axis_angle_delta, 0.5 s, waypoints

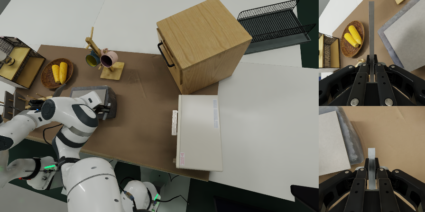R 436 -137 198, 35 0 -94, -4 -100 -1, 13. L 406 180 241, 67 35 -65, -21 -75 -62, 9. Camera 255 -583 921, 30 20 -93, 20 -97 -15

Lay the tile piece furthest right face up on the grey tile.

right position: 0.2 -9.8 -0.7; rotation: 0.35 -0.86 0.36 1.3; gripper: 0.0
left position: -0.9 -5.5 -2.1; rotation: 0.57 -0.47 -0.67 19.9; gripper: 0.0
